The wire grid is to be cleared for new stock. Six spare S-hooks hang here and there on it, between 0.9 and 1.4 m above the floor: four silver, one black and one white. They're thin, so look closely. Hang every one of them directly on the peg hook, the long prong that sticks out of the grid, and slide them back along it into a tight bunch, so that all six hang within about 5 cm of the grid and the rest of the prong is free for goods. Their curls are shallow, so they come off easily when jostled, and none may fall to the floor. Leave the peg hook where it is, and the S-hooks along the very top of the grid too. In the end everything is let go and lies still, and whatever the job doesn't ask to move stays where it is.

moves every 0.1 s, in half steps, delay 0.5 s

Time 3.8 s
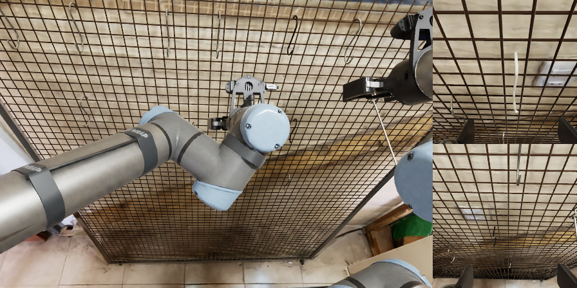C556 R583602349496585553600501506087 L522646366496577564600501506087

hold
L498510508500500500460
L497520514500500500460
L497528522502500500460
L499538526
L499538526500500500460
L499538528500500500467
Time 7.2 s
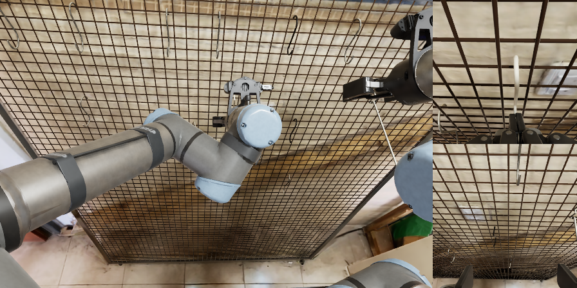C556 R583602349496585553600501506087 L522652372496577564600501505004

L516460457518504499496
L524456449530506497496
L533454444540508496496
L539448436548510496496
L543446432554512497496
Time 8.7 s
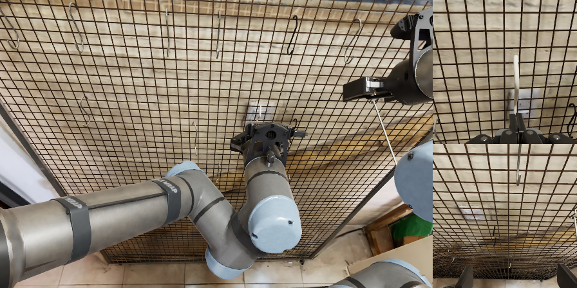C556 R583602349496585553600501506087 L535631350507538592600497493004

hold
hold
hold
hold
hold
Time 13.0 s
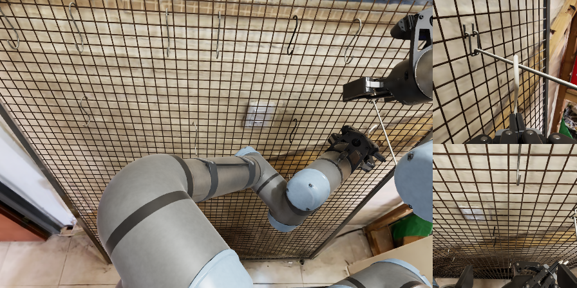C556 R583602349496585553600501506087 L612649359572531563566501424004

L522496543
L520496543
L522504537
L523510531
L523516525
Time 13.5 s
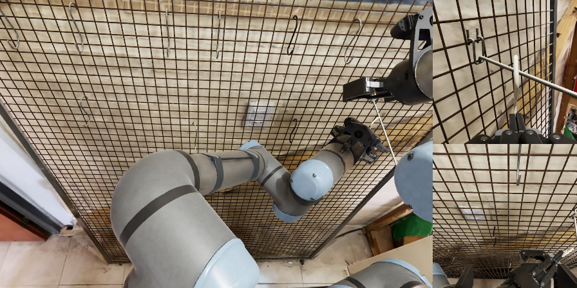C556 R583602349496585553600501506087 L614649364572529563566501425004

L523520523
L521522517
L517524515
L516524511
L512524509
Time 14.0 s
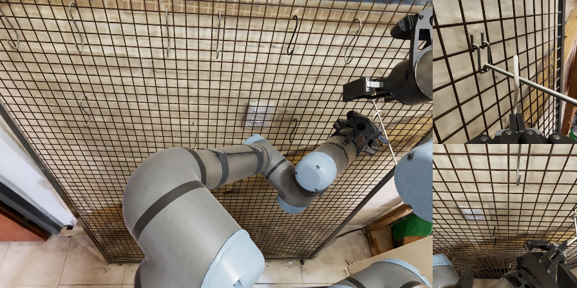C556 R583602349496585553600501506087 L618649370571528564566502425004

L510518506500500500514
L506512504500500500511
L504506502500500500511
L502506500500500500511
hold
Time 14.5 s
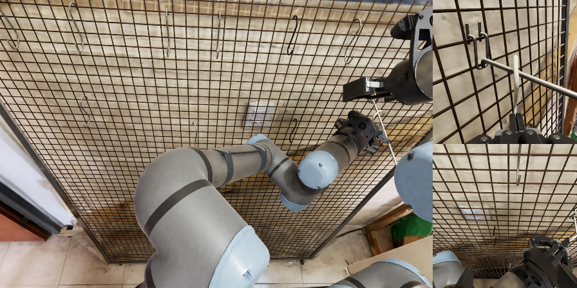C556 R583602349496585553600501506087 L620653373571528564566502425004

hold
hold
hold
hold
hold
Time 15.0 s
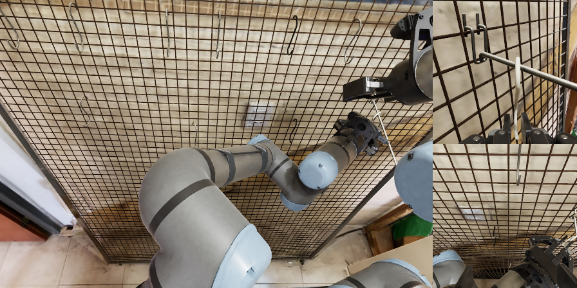C556 R583602349496585553600501506087 L621654373571528564566502425015

hold
L488490489
L477482479
L465474470
L460462464
L456460462500500500511
L452458460500500500511
L463466468500500500511
L473476479500500500511
L485484487
L492490494
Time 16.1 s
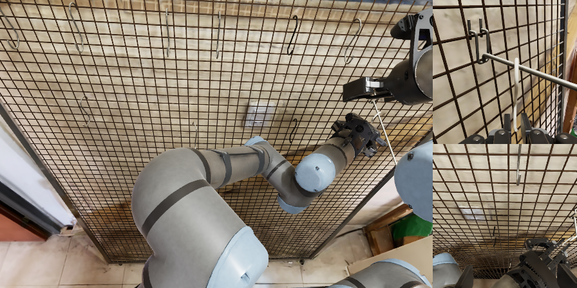C556 R583602349496585553600501506087 L617652370571528564566502425015

L496492496
L496494498
L498496498
hold
hold
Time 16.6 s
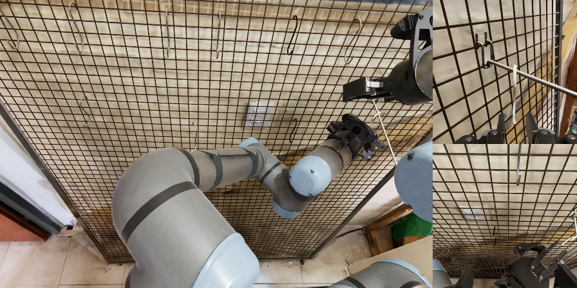C556 R583602349496585553600501506087 L613648366571528564566502425026

hold
hold
L492506504496498502500
L466524508482488505500
L425550512463474510500
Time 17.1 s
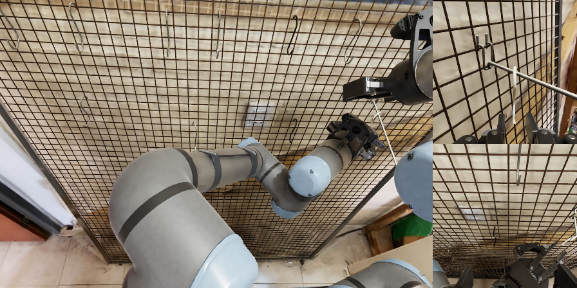C556 R583602349496585553600501506087 L612647366571529564567502425026

L377576514445456515500
L329598508431440521500
L294610494427428525500
L277612479431424525500
L283600468441428525500
L321578467455442520500
L377552474471460515500
L425530484484476509500
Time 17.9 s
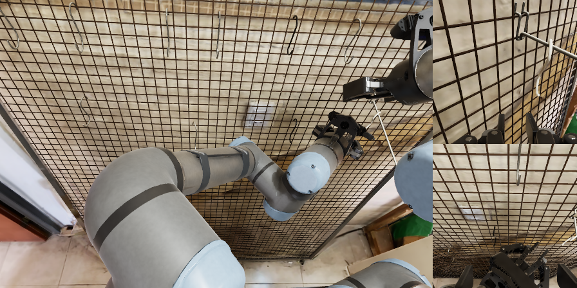C556 R583602349496585553600501506087 L597657367556549567580490440026

L458516492492488506500
L480508497496494504500
L490504500
L494502502
L496502502
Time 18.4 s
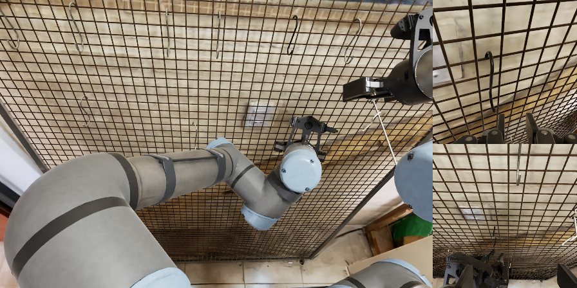C556 R583602349496585553600501506087 L571669363529570565595488470026

hold
hold
hold
hold
hold
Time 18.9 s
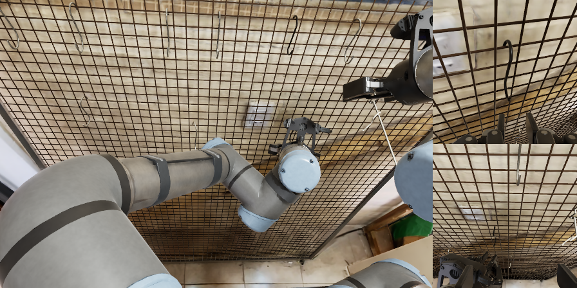C556 R583602349496585553600501506087 L568670362526572564596489473026

L503504512498498500500
L503508522494496500500
L504512532492494502500
L504516540488492503500
L502514534490492504500
L504520534492494502500
L506524532496496502500
L508530532
L510534533
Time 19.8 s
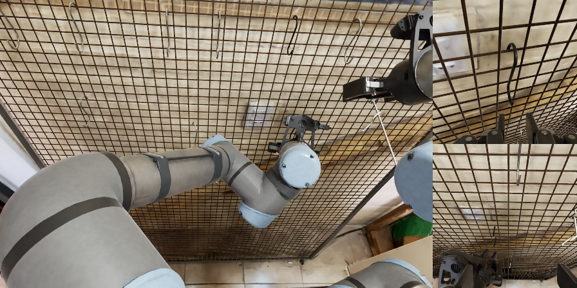C556 R583602349496585553600501506087 L568671365525574563596489475026

L509528524498500500474
L507518516500500500474
L504512510500500500474
L504506504
L502504502500500500488
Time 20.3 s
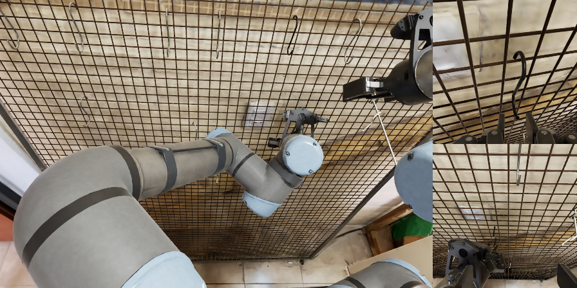C556 R583602349496585553600501506087 L569674370522576561597489478026

L502504502500500500495
L500504502500500500495
L500502500500500500495
hold
hold
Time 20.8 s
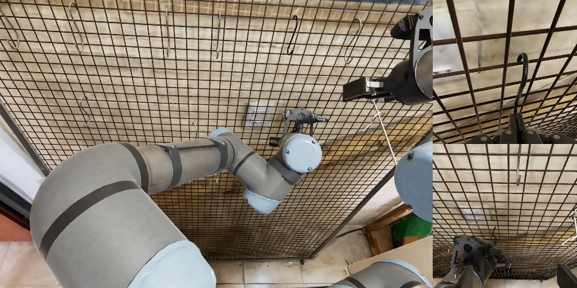C556 R583602349496585553600501506087 L570676372523576561597489478004

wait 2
L498494498
L498486494
L498478490
L497470484
L497464482
L497462478
L497460470
L496460464
L496458460
L494458456
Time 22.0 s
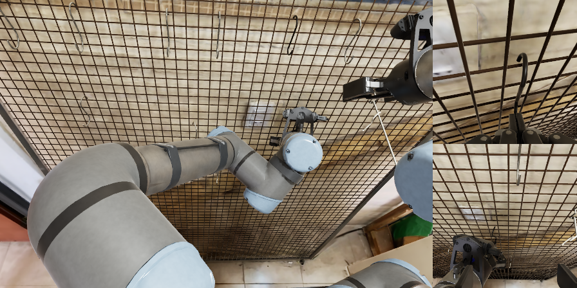C556 R583602349496585553600501506087 L569674371523576561597489478004

L500458454508504496495
L506458452516506493495
L512458449527510489495
L519458447535512488495
L521456445539514486495
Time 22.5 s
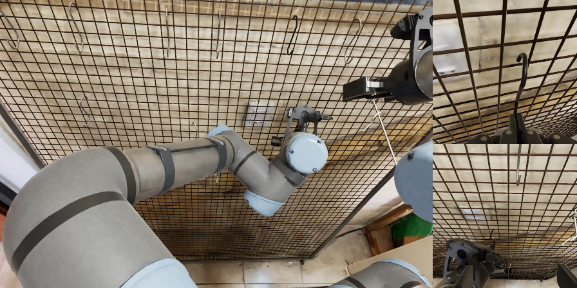C556 R583602349496585553600501506087 L569668367523576561597489478004

L523456445541514484495
L523456443541514484495
L523458443541514484495
L516470455531510487495
L510480468522508491495
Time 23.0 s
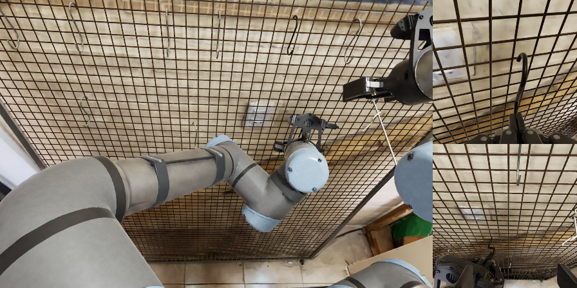C556 R583602349496585553600501506087 L571663360528567568595488473004

L505488480512504495495
L503494488506502498495
L500498492
L500500494
hold
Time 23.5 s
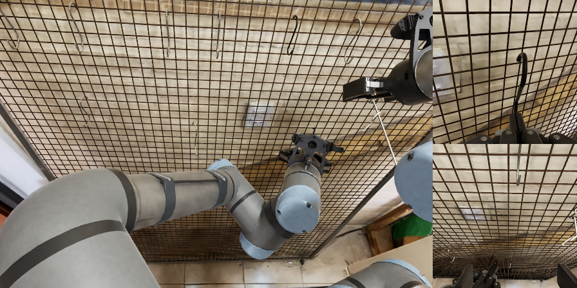C556 R583602349496585553600501506087 L574657353538550578592487464004

hold
hold
hold
hold
hold
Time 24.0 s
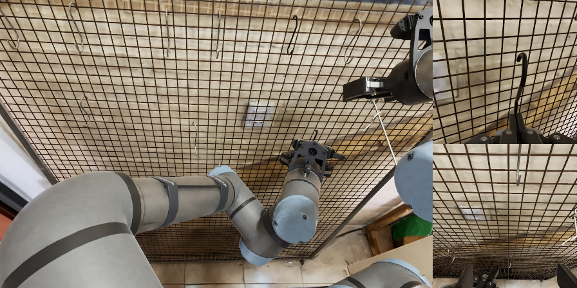C556 R583602349496585553600501506087 L574656351539548579592487463004

L508500504500504500495
L527500511500512500495
L559500521500524500495
L593500532500538500495
L624498540502552500495
L646494545504564500495
L656488546508574498495
L656480544514578497495
L646474539518580495495
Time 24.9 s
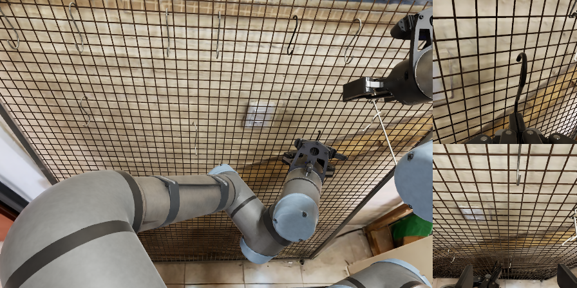C556 R583602349496585553600501506087 L578656352544548576589487457004

L629468534522578493495
L607468529522570491495
L581470522520560491495
L555476517516544493495
L533484512512528495495
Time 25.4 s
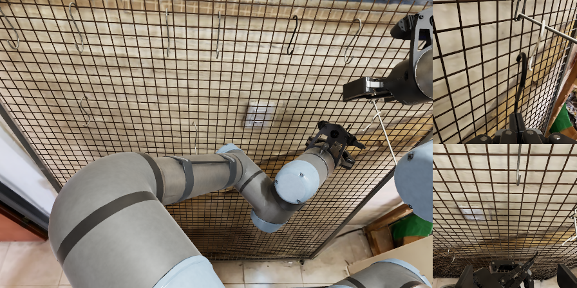C556 R583602349496585553600501506087 L601655359568546557568489428004

L518490507508516496495
L510496504504508498495
L504498504
L502498504
hold
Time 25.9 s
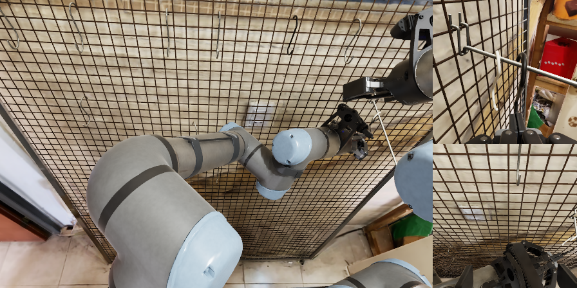C556 R583602349496585553600501506087 L615651362585538537542495409004

hold
hold
hold
hold
hold
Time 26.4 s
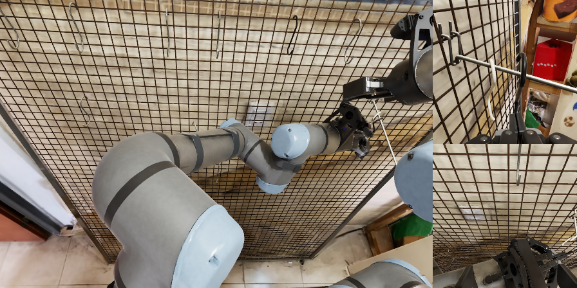C556 R583602349496585553600501506087 L616650362587536534538496408004

hold
L506506504500494502495
L514512509502488502495
L519516513502482504496
L525520513502480504495
L523520511502484502495
L520522509502488502496
L518522507500494500496
L514522505
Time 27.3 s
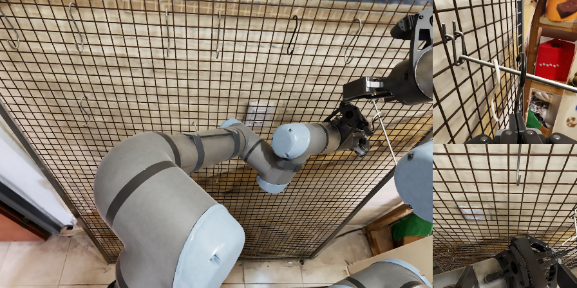C556 R583602349496585553600501506087 L617651364585537538542497409004

L512516503500500500514
L508512500500500500511
L506506498500500500511
L504502498500500500511
hold
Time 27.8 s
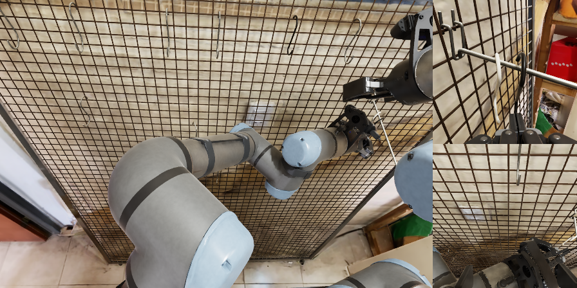C556 R583602349496585553600501506087 L619654366582538543547498412004

hold
hold
hold
hold
hold
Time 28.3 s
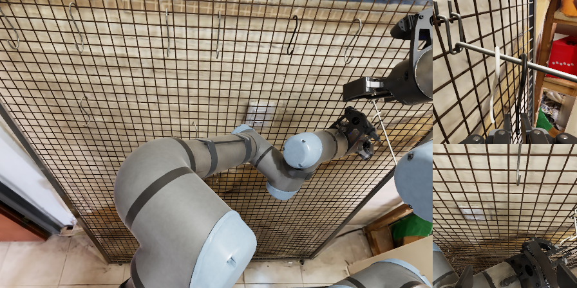C556 R583602349496585553600501506087 L620655366582538543548498412015

hold
L486492493
L473482485
L461474478
L451462474
L445460471
L443458471
L445458471504500492511
L447458471509500484511
L444452467515500473511
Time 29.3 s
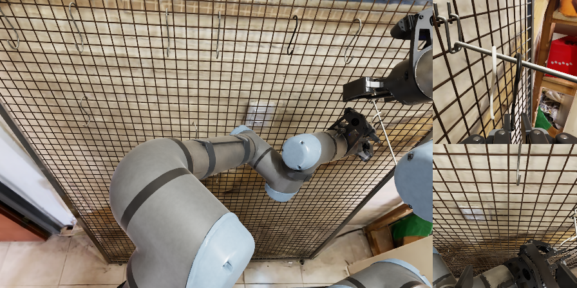C556 R583602349496585553600501506087 L617653363582538543547498412015

L438448465520498463511
L449456472518498469500
L463468480513498477500
L477480487509500486500
L486490493504500492500
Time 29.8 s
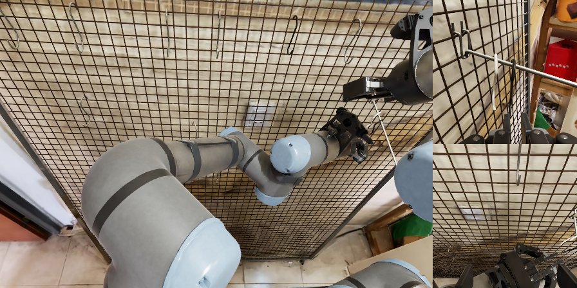C556 R583602349496585553600501506087 L609648359584532544547498412026

L492496498
L496498500
hold
hold
hold
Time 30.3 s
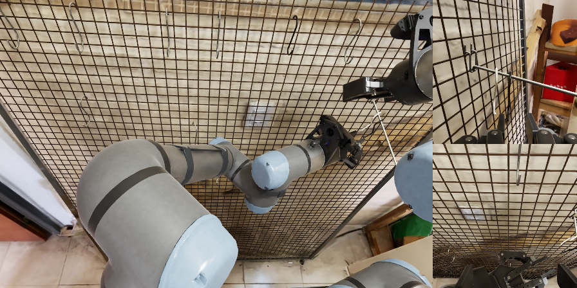C556 R583602349496585553600501506087 L604643355587519546548498412026

hold
L481508513494494504500
L428526539482478509500
L346554571463452518500
L245584592447424527500
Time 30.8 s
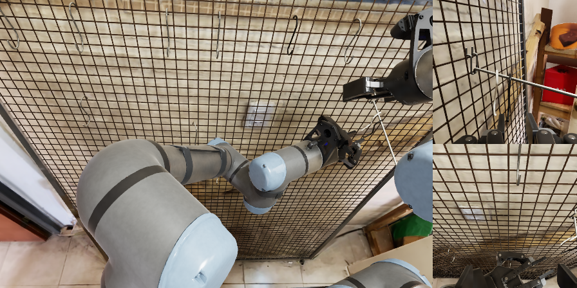C556 R583602349496585553600501506087 L603643356587518546548498412026

L272574575453434524500
L197600564445416529500
L264576537459436522500
L193602513453418528500
L262578501465438522500
L197598471459422528500
L267574469471440523500
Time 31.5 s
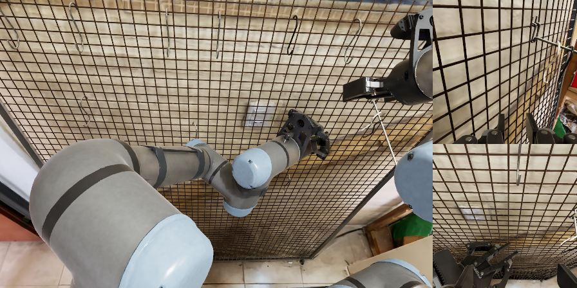C556 R583602349496585553600501506087 L576653367568539562571487431026

L226586443467430526500
L294564450477448521500
L283566434477446523500
L317554437481456519500
L366538452487468513500
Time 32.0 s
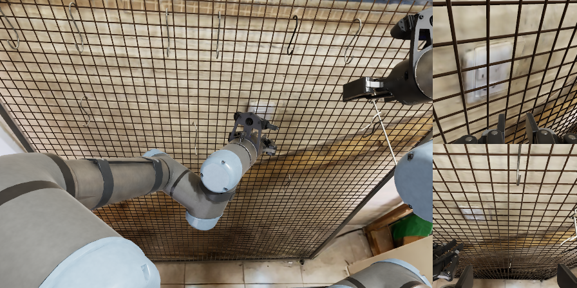C556 R583602349496585553600501506087 L532668367533562571594487468026

L414522466492478510500
L453510482496488506500
L476504491498494502500
L488500495
L494498498
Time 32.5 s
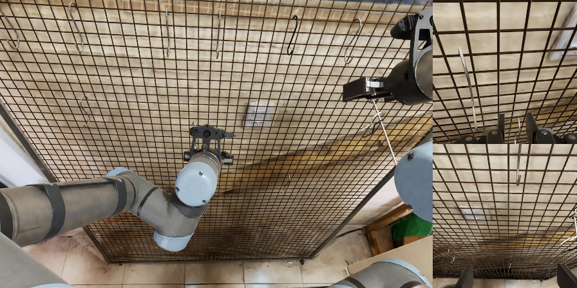C556 R583602349496585553600501506087 L504677359509572569600495493026

hold
hold
hold
hold
hold
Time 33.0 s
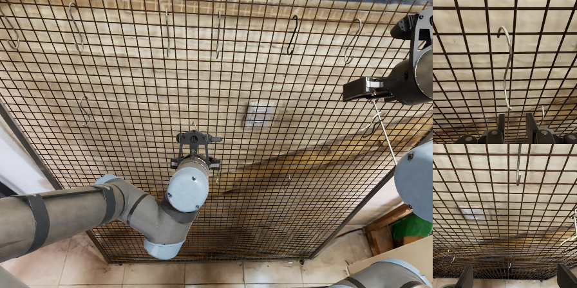C556 R583602349496585553600501506087 L498679357504574567600496498026

hold
L502506510498494502500
L499514520496488504500
L497520530494482506500
L496524536492478506500
L496522532492482504500
L497524530494486504500
L497526530496492502500
L497528530
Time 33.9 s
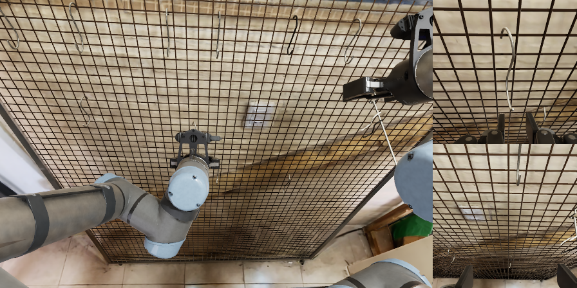C556 R583602349496585553600501506087 L497679358501574567600497501026

L497530530
L496530532
L496532532
L496532532
L496532532
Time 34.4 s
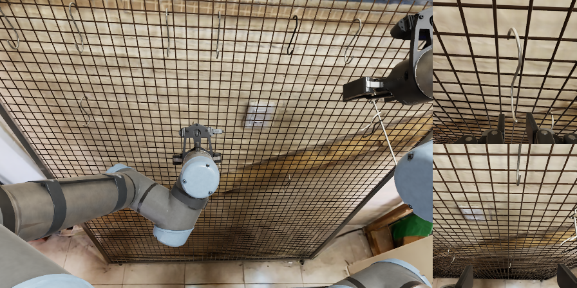C556 R583602349496585553600501506087 L497683363495577564600499509026

L497524526500500500474
L499516518500500500474
L500510510500500500474
L500506506
L500504504500500500488
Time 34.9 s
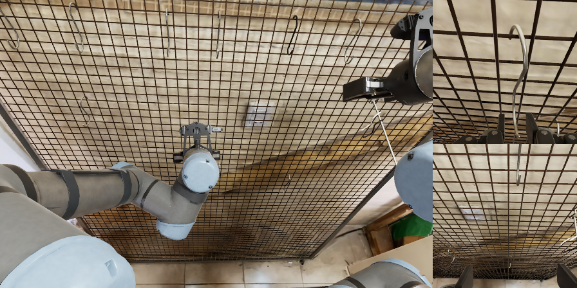C556 R583602349496585553600501506087 L496688368494577564600499510026

hold
hold
hold
hold
hold
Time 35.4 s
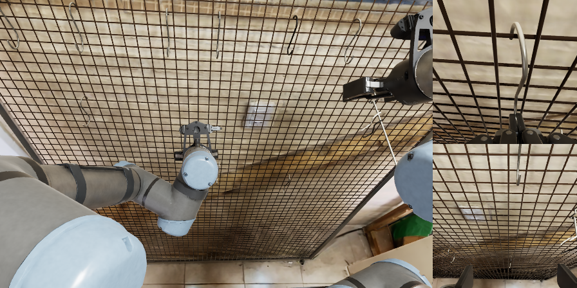C556 R583602349496585553600501506087 L496689369495577564600499509004

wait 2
L500494498
L500486496
L502480492
L503474486
L505472482
L505472480
L503474478
L503474476
L505472472
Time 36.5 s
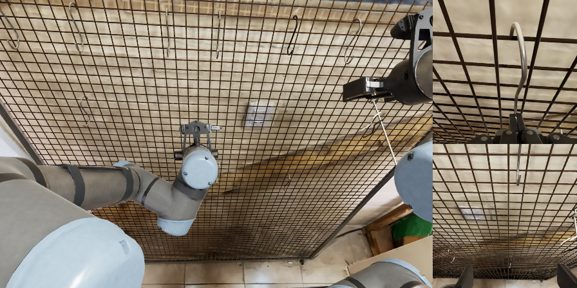C556 R583602349496585553600501506087 L496688369495577564600499510004

L506468466
L508466462
L508464458
L516464459508502500496
L524464461514504501496
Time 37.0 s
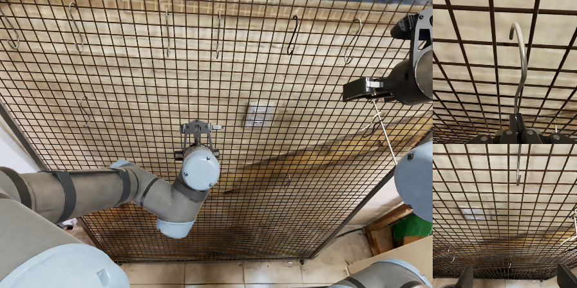C556 R583602349496585553600501506087 L497683366495577564600499510004

L538458458528508499496
L552450454538510500496
L544460462532508500496
L531472471524506499496
L519486483514504501496
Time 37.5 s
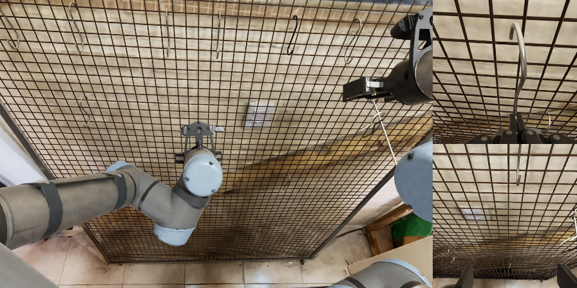C556 R583602349496585553600501506087 L498679361495576565600499509004

L508494490506502500496
L504498496
hold
hold
hold
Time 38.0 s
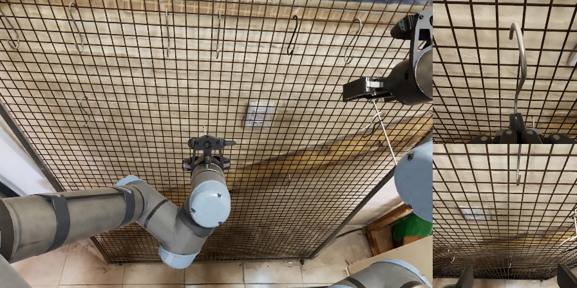C556 R583602349496585553600501506087 L505673355498565576600497505004

hold
L516500505500504500496
L561496519500516496496
L628490536502534490496
L710480554505556484496
L785468562509578480496
L742472550509568484496
L782462540515580483496
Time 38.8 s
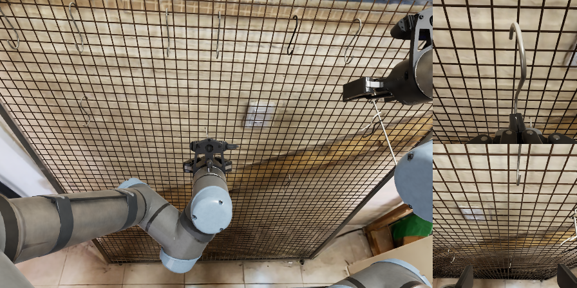C556 R583602349496585553600501506087 L507673355500564577600498502004

L709470524513560487496
L754460512521574483496
L789452496527588481496
L739458491525572485496
L758452472531582483496
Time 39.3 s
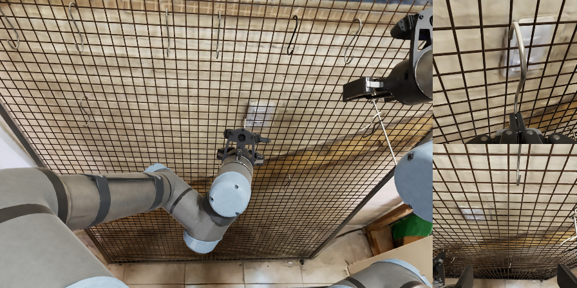C556 R583602349496585553600501506087 L543669363531560574594490469004

L753452452537584482496
L696462457529566485496
L689462445533566484496
L661468444531558485496
L629474448527548487496
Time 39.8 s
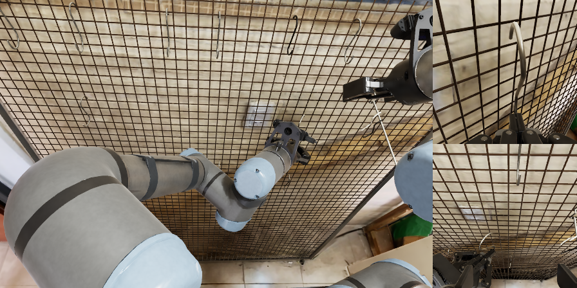C556 R583602349496585553600501506087 L581663363563548561574489433004

L588480462518534491496
L553488475512520495496
L527492487506510496496
L514496495502506498496
L506496498
